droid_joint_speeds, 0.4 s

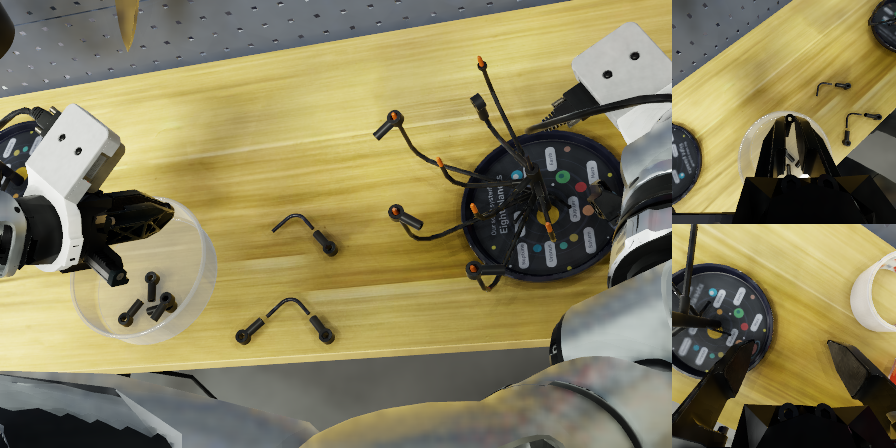R joints -44 -19 17 56 -3 24 29, 332 -162 16, 42 24 -87, 59 -80 7, 82. L joints -20 60 -35 12 -42 20 -19, 270 210 67, 50 -33 -80, -55 -84 0, 10. Camera -15 -215 697, 37 37 -85, 15 -93 -33

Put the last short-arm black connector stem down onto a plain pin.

[0.00, 0.00, 0.00, 0.00, 0.00, 0.00, 0.00, 0.00, -0.31, -0.21, -0.08, -0.27, -0.07, 0.50, 0.31, 0.95]
